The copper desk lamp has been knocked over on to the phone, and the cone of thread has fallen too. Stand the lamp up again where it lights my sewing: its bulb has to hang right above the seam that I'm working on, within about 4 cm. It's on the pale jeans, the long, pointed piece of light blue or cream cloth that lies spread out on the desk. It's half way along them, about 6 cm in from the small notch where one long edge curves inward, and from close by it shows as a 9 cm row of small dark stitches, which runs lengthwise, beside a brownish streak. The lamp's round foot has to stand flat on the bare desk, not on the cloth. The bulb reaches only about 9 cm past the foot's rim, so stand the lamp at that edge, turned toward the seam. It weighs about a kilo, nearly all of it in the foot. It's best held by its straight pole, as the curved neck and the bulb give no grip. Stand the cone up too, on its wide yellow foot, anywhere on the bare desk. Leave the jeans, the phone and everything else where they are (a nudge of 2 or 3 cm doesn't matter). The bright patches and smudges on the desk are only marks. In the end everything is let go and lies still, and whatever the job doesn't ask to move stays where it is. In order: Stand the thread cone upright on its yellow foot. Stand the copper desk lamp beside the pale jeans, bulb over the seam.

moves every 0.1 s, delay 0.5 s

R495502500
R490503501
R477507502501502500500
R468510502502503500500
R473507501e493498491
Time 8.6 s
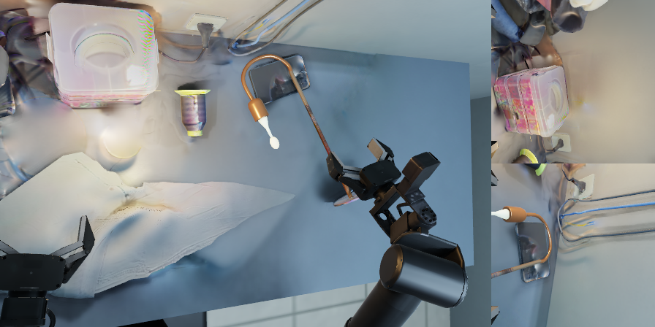C565 R631657269477559577596502527107e627647153 L492656242512527596599503486107e480613109

R475507501501500501492e498497492
R473509502501502499492
R462512501501502501494
R474507501
R475508501501500501500e502497494
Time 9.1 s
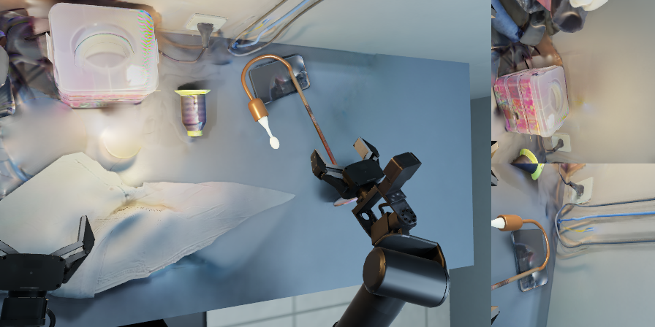C565 R621660270479558579597502525107e621648151 L492656242512527596599503486107e480613109

R472509502501502500500e503497494
R463513500500501500500
R475508501
R475508501501501501492
R471509502502503500492e503499499
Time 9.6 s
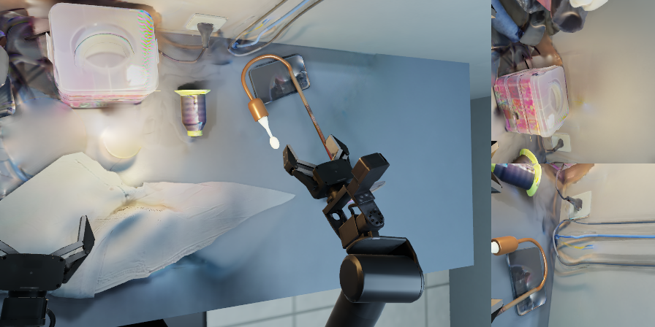C565 R609663271482555581598501521099e617648148 L492656242512527596599503486107e480613109

R461513501501501501494e505500501
R477509500
R477508502501500500500
R473510504502502500500
R463514502501502501500e502504509
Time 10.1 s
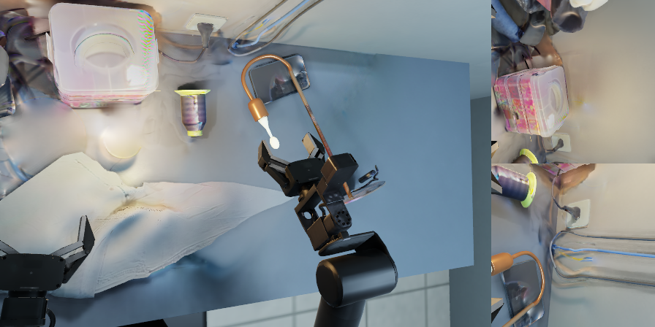C565 R594668272486553583599500517093e616647146 L492656242512527596599503486107e480613109

R466516504501502501493e507505513
R470517505501500500493
R474516504501500500495
R482510503
R487510503e511503513
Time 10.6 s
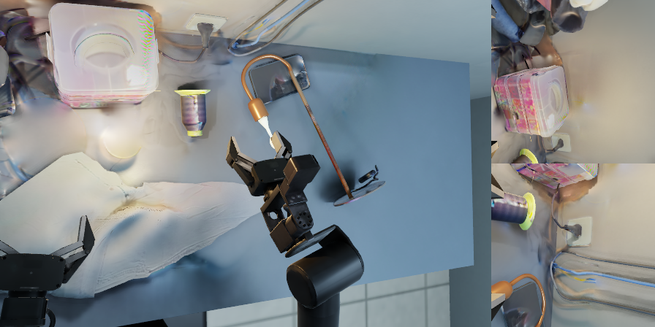C565 R581673273488552585599500514091e615648148 L492656242512527596599503486107e480613109

R489509504500501500500e515504516
R491509503
R490506502501500500500
R494506502
R494505502e512502512
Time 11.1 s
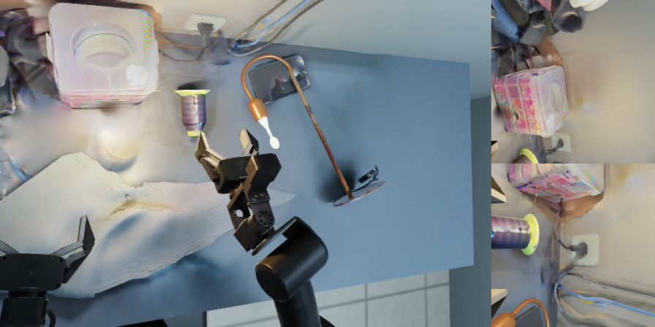C565 R569680274489551585599501513084e615650152 L492656242512527596599503486107e480613109

R497502502e517501514
R498502502
R497503501
R496504501
R496503502500501500500e508501510
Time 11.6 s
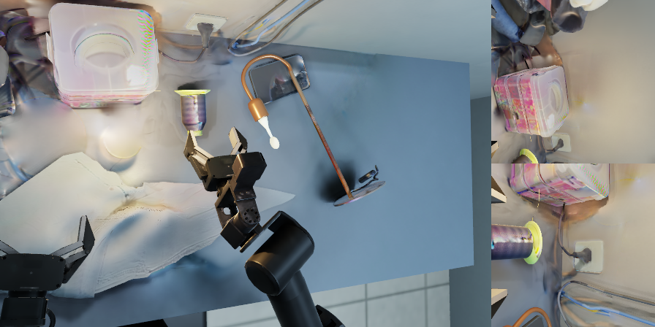C565 R565684275489550586599501512084e617651156 L492656242512527596599503486107e480613109

R497502502e511501512
R499501502
hold
hold
hold
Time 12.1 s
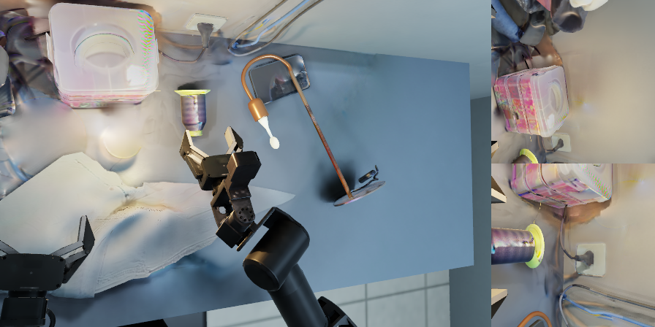C565 R564685275490550586599501511084e621651160 L492656242512527596599503486107e480613109

R501506503
R501511506
R500521511500500499494
R499525515501500500494
R498518510e504502515
R499515509500500499495e505501516
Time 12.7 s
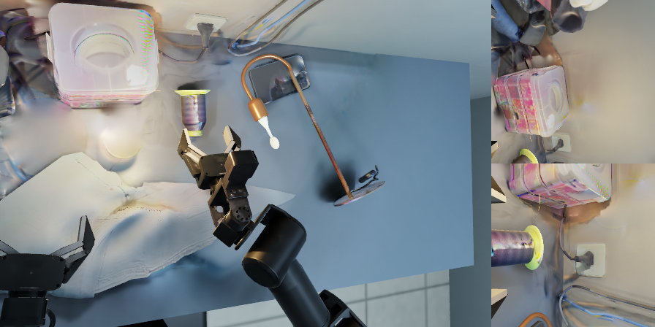C565 R564686276490550586599500511084e623651163 L492656242512527596599503486107e480613109

R500515510
R500515509
R499511507
R498508507
R498507506e504500512
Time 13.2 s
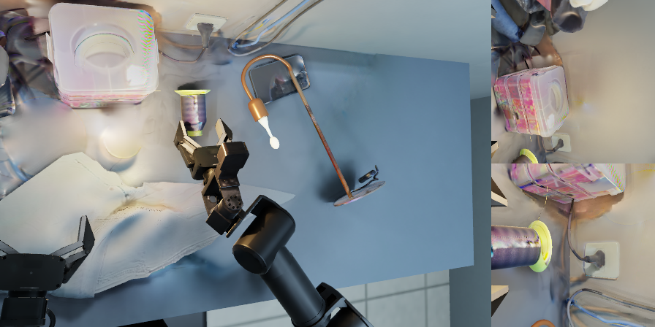C565 R564696281490550586599500511078e622652168 L492656242512527596599503486107e480613109

R498505506e506500513
R500505505
R500504504
R500503502
R498502503
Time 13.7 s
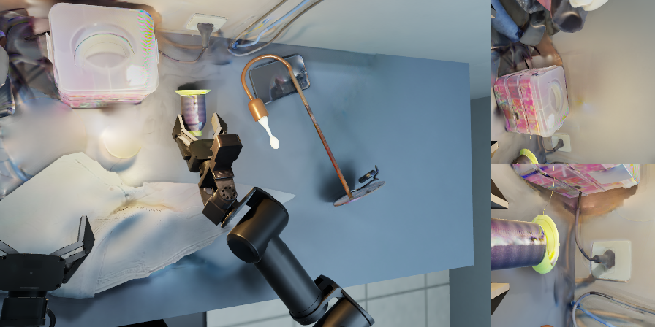C565 R563701284490550586599500511075e622653172 L492656242512527596599503486107e480613109

R498502504e504499509
R498503503e505499510
R500501503501500500460
R500501501500500500460
R500500500500500500460
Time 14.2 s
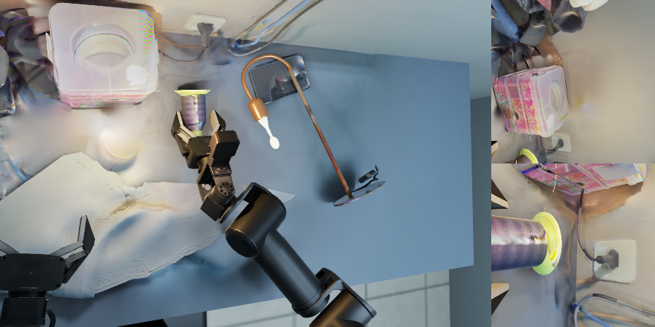C565 R564704286491550586599499511075e623653175 L492656242512527596599503486107e480613109

R500500500500500500460
R500500500500500500460
R500500500500500500460
R501497501498502502490
R502494503496504504490
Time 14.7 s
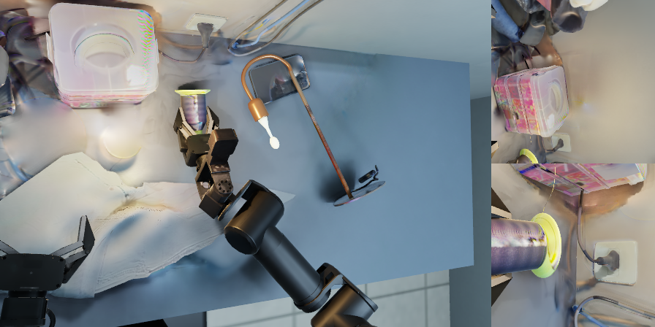C565 R563704287490549586599500511055e624653178 L492656242512527596599503486107e480613109

R504489506493507508490
R504484508491509510490
R506482510490511511490e495501509
R506483510490511512490e496501512
R506485511491510511490
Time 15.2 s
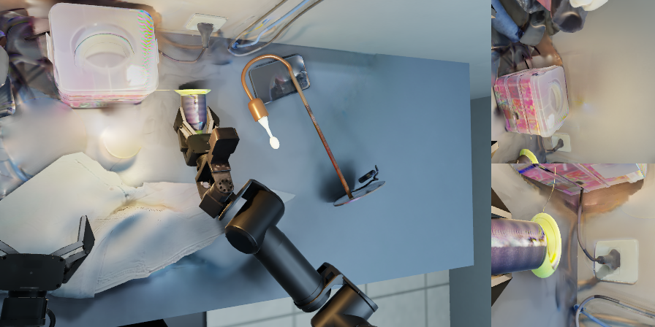C565 R564704287491552585600502509055e623653178 L492656242512527596599503486107e480613109

R505489510491510511490
R505491510490511512490
R506492510489511512490e497499517
R506493510490511511490e502498520
R508493511491510510490
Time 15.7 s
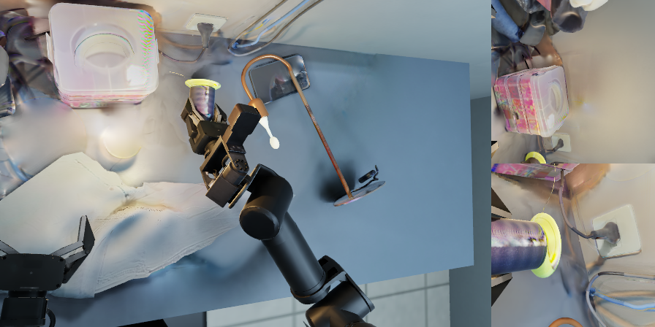C565 R566698290494567574597521489055e620653182 L492656242512527596599503486107e480613109

R506494509490511511490
R505493509490511511490
R504494508490511512490e503496518
R505495508490511512490e509495520
R507496509490510510490
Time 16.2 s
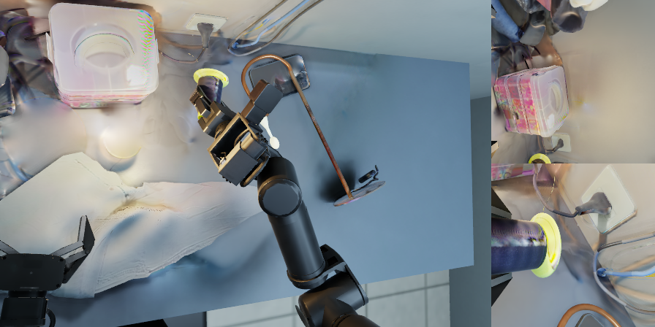C565 R569695294492579560587535465055e617653188 L492656242512527596599503486107e480613109

R504495508489510511490
R504495508489511511490
R504496508490511511490e505495516
R503496507490511512490e510494516
R506498507490510510490
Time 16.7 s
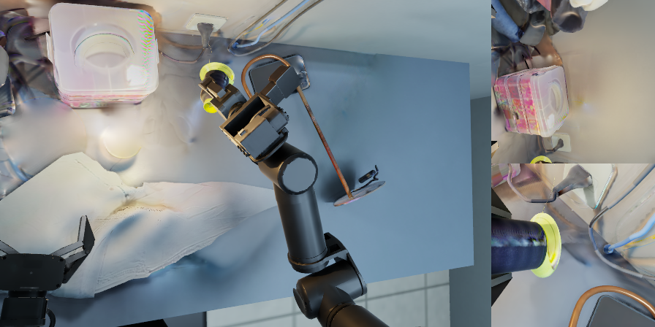C565 R571693297486588545570541442055e615652195 L492656242512527596599503486107e480613109

R504498506490510511490
R503498506490511511490
R502498506489511511490e506494514
R501498506489511512490e511493515
R505501506490510510490
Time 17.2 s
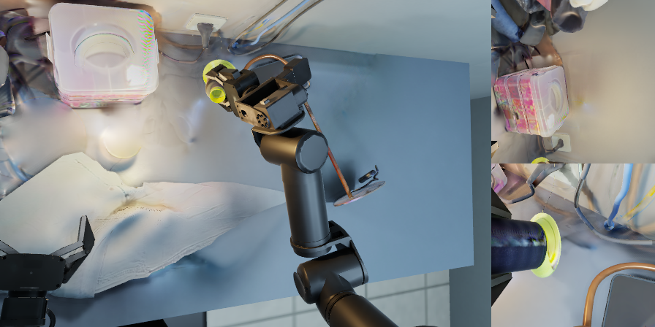C565 R573692299475592530549539422055e614650202 L492656242512527596599503486107e480613109

R503502504490510511490
R502503504489511511490
R501503504489511512490e507493512
R500504504489511512490e511493512
R505507504489510509490
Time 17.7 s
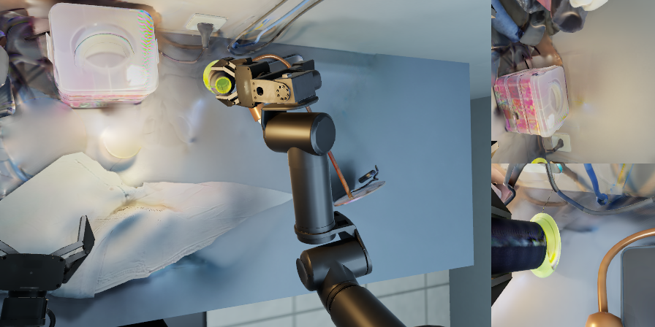C565 R574692302461590518526529408055e614648208 L492656242512527596599503486107e480613109

R502507503490509510490
R500506503491509510490
R500504502494507507490e510495506
R499503502496504505490e515495505
R503505501497502501490
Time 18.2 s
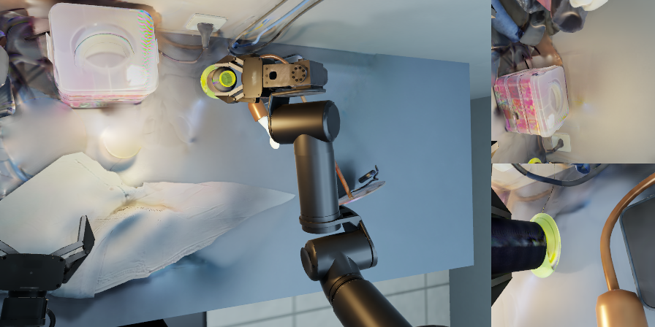C565 R574695303446584508503512401055e616645213 L492656242512527596599503486107e480613109

R501505501497503502490
R500503501498502502490
R499503502e513495503
R498502502e516494504
R503503500
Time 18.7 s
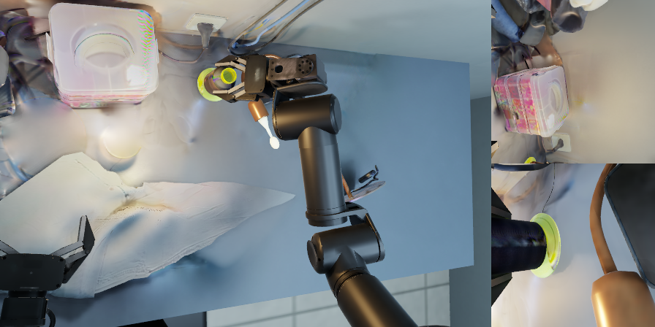C565 R575697303438578505492500400055e618643216 L492656242512527596599503486107e480613109

hold
hold
hold
hold
R501501501500501500524
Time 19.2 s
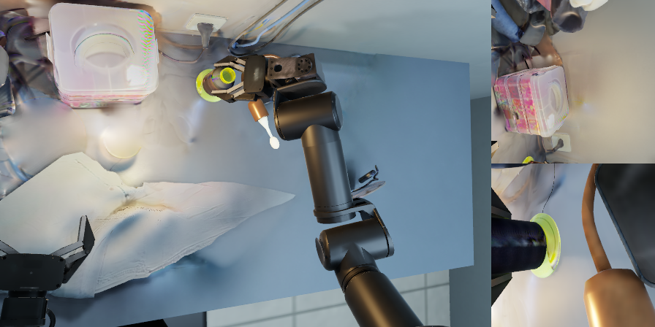C565 R574699303436577505491498400055e621642217 L492656242512527596599503486107e480613109

R501500501500501500524
R501500500500500500521
R500500500500500500506e513495502
R504495500e518494502
R509491500
R512482498
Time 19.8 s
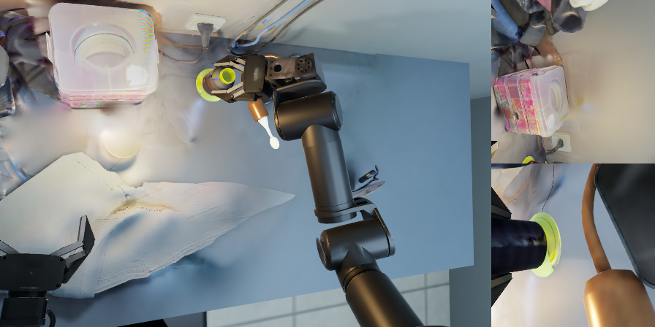C565 R574699304436577505490498401072e622641217 L492656242512527596599503486107e480613109

R517476497
R522475497503498500500
R520477495504496499500
R518483492507493496500
R515488491511490494500e529492488
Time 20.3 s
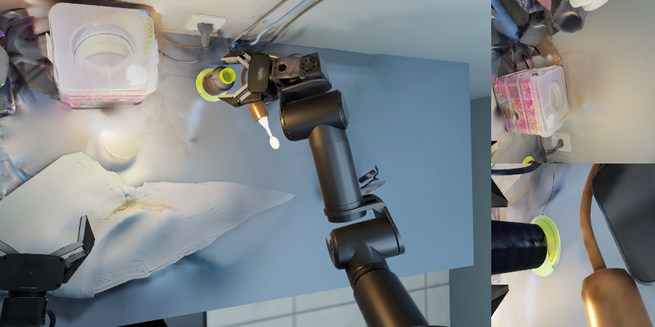C565 R577695303437577505490498400078e627640217 L492656242512527596599503486107e480613109

R515493489512488493500e530490487
R514495487511487493500
R513495487511487493500
R514494488511487493500
R516495487510486493500
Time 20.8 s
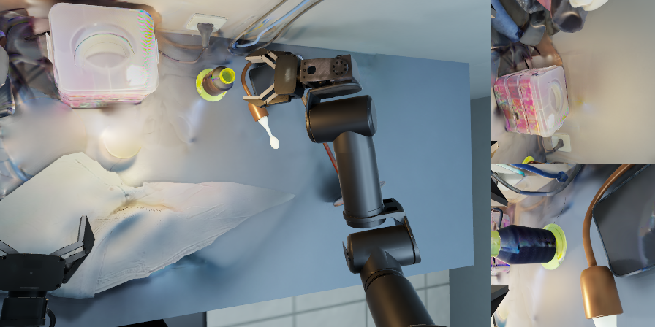C565 R588685302440580508500510401078e637638213 L492656242512527596599503486107e480613109

R517496487509485493500
R518497486507485492500e525480494
R518497485506485492500e525478496
R519495485505484492500
R519496486505483493500
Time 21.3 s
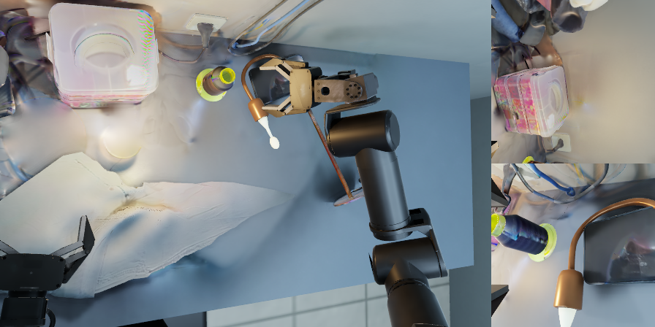C565 R596681297449585513526529408078e649633208 L492656242512527596599503486107e480613109

R520497486504483493500
R522499485502484493500
R522499485501483493500
R522499485501483493500e514477503
R523499485501483493495e513477504
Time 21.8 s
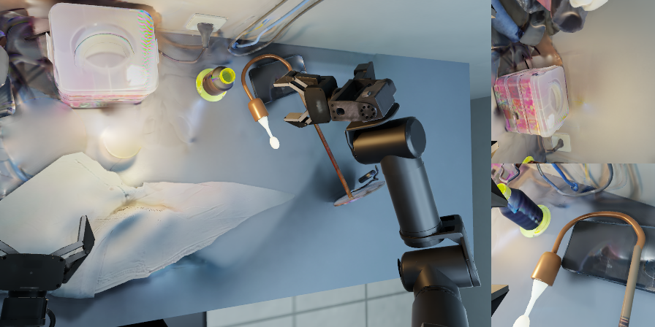C565 R607679290459591510556534425078e659625206 L492656242512527596599503486107e480613109

R523500485500483493495
R522501485499483495495
R522502485499482495500
R524502485498482495500
R523502485498483496500e504484509
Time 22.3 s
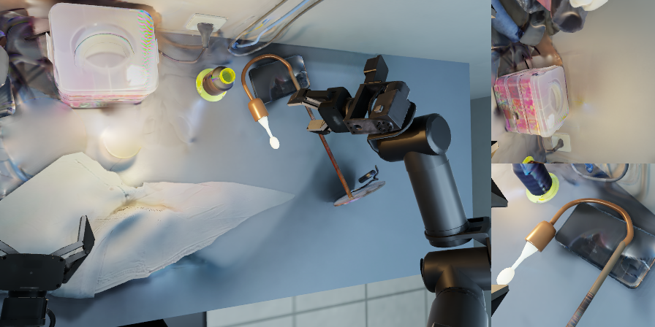C565 R619678283471596503581527448077e665617207 L492656242512527596599503486107e480613109

R522502486498483497500e504483510
R523502485497483497500
R521503485497483498493
R519503486498482499493
R518502486498483500493
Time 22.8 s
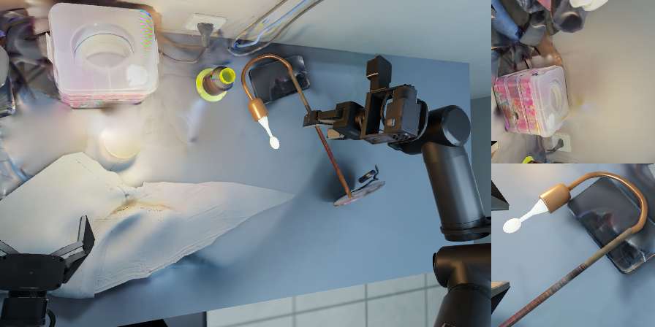C565 R631680276482598494596516479072e666612210 L492656242512527596599503486107e480613109

R515501489498486501500e510466507
R515498491498488500500
R511498491499490500500
R508500491499491500500
R506501491498493501500
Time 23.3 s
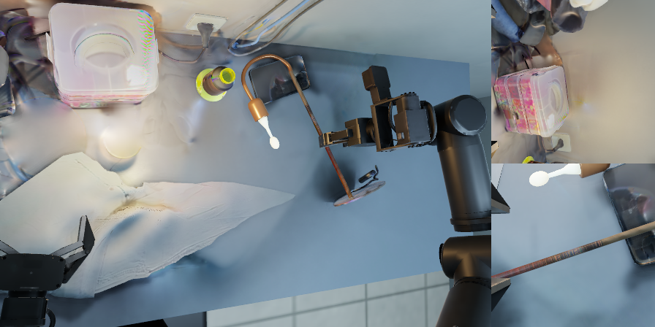C565 R642683269491599487599510511065e666606214 L492656242512527596599503486107e480613109

R503500492498494502500
R503500492499496501500
R501500493499497501500
R501501493498498502500e503489499
R500501493498497502500e503487500
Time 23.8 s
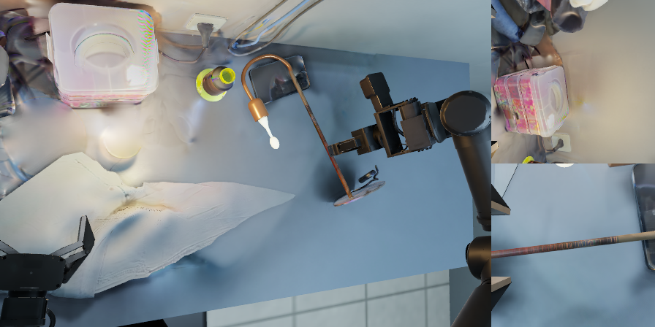C565 R650683266496599484595508528064e669597216 L492656242512527596599503486107e480613109

R503500493499497501500
R501501494499497501500
R499501494
R496501495
R496500495499501503500
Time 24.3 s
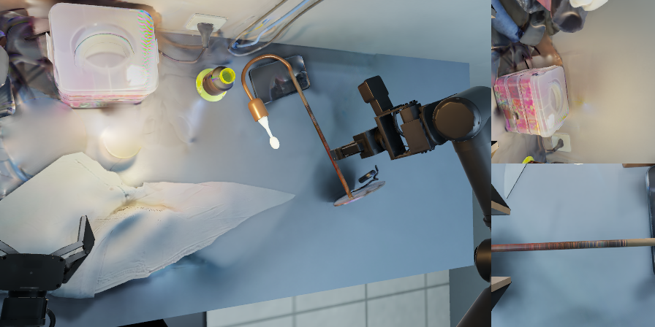C565 R652684264498599483593508535064e670594215 L492656242512527596599503486107e480613109

R496500495499501503500
R497501495
R497501496
R497500497
R499500498
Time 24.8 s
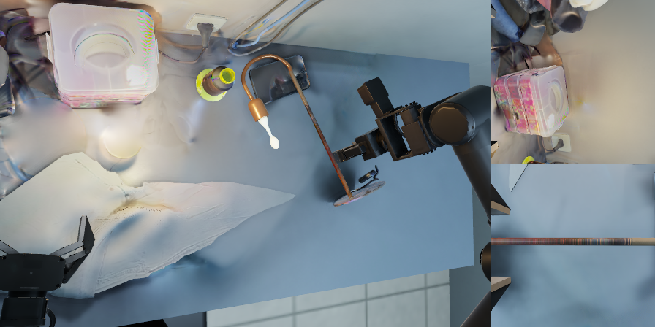C565 R653684264499599483592508538064e671592215 L492656242512527596599503486107e480613109

hold
hold
hold
hold
R499506499499500500494
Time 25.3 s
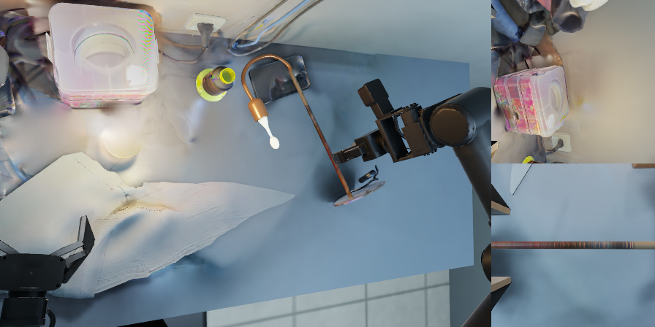C565 R653684263497598483592509538064e671592215 L492656242512527596599503486107e480613109

R499512498499500499494
R499521495499500499482
R499524494499500500485
R500522493498500500490
R499513496e498498504
R499510497500500499491e498496504
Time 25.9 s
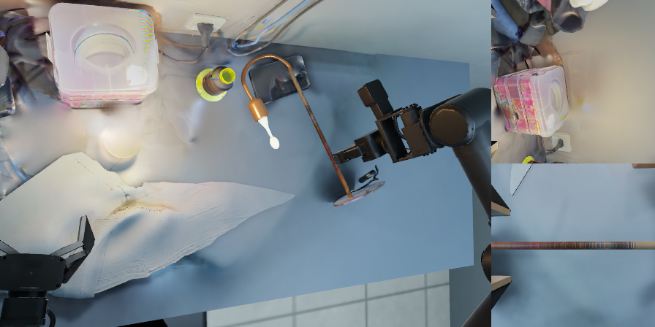C565 R652686263497598482592509537059e671593215 L492656242512527596599503486107e480613109

R500509499500500499492
R500509498500500500494
R499509499
R500508498
R500507498
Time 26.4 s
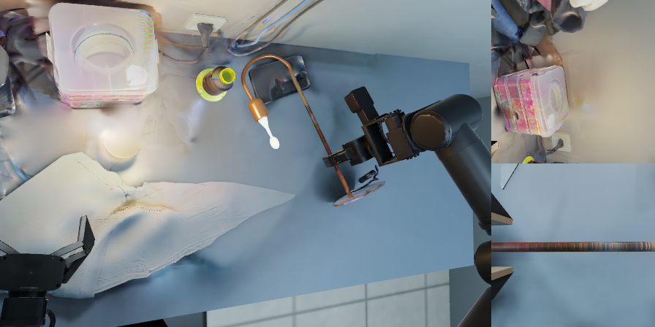C565 R652694260497598481592510537042e670595216 L492656242512527596599503486107e480613109

R499506498
R499506498
R499506499e498497505
R500504499499500499464e498496506
R501501500499500499464
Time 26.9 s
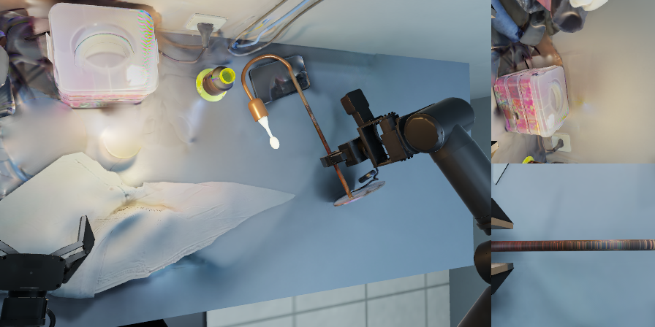C565 R652698260497598482593510537036e669595216 L492656242512527596599503486107e480613109

R500500502500500500477
R499500500500499500490
R499500500500499500490
R499500500500500500490
hold
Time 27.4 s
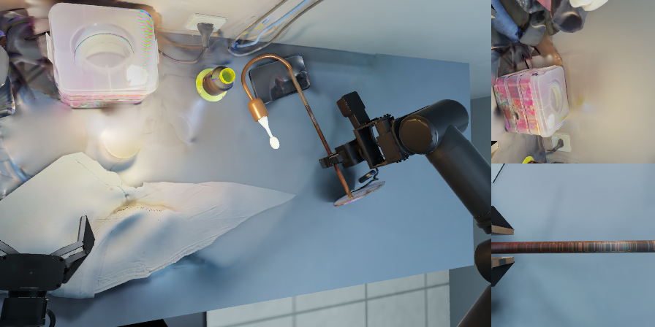C565 R652700259498598481593509536011e669595217 L492656242512527596599503486107e480613109

hold
R500498499502500501490
R500495498505500502490
R502488496510500504490
R503483494513500506490
R505480492516500507490
R505479490517500507490
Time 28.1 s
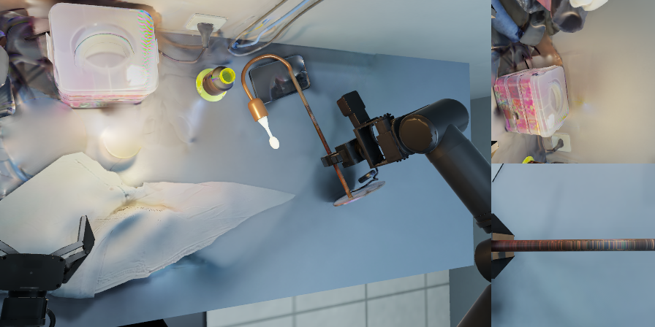C565 R652700259497598481592509537011e670593214 L492656242512527596599503486107e480613109

R505478488517500507490
R505479487517499507490
R505481485517499507490
R506482483517499507490
R506484482517498507490
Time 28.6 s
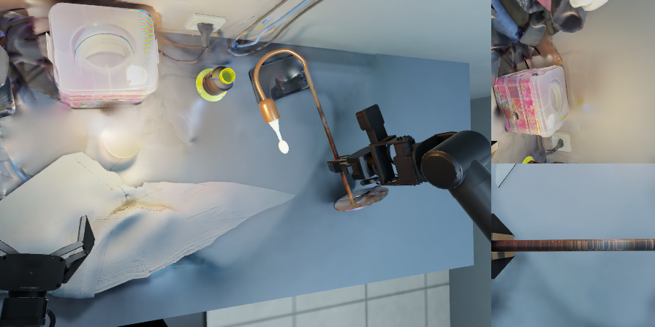C565 R653692256486599505591511540011e678586196 L492656242512527596599503486107e480613109

R507486482516498507490
R508488481515498507490
R508488480516498508490
R510490480516498508490
R511491480516499508490e496495487
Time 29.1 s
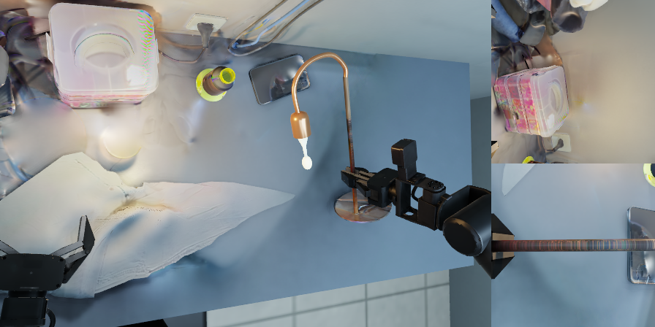C565 R655683250472590534588510546011e681577170 L492656242512527596599503486107e480613109

R511492483515499508490e498501495
R511492485514498507490
R508491497515497507490
R505489508517496508490
R499487524516495509490
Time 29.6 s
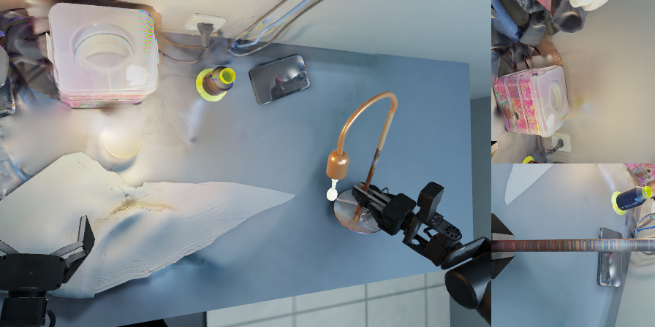C565 R659677241457571556584509553011e679573157 L492656242512527596599503486107e480613109

R494488534515494508490
R494490527510496505490
R492492527508496504490
R490493530508496504490
R486490538510495505490
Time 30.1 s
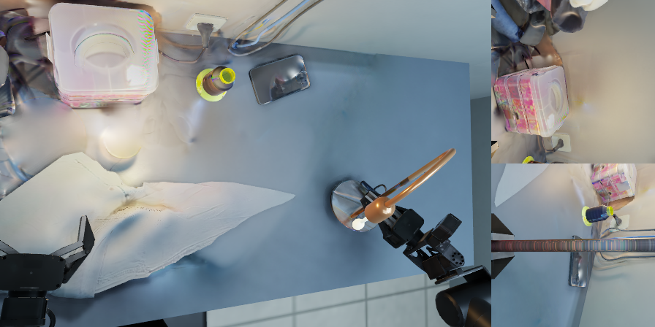C565 R662674240444548567580509560011e680579161 L492656242512527596599503486107e480613109

R487492532509496504490
R489496524506497503490
R491497518504498502490
R493495516504498502490
R495494514504499502490
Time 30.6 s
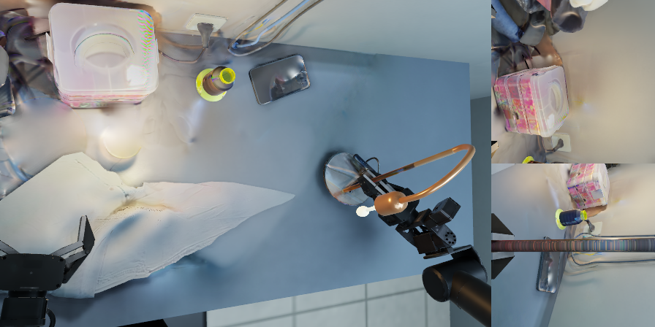C565 R656671254435533569574507567011e681587176 L492656242512527596599503486107e480613109

R496494511504499501490
R497494510504499501490
R498493510504500501490
R497493510504500501490
R497494509503500501490
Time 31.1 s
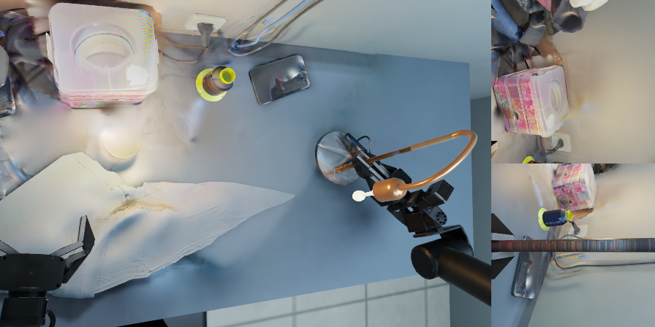C565 R652671263432527568572507570011e680591188 L492656242512527596599503486107e480613109

R498493510503500501490
R498493509504500501490
R499493508504500501490
R499493506
R500493505e501500495
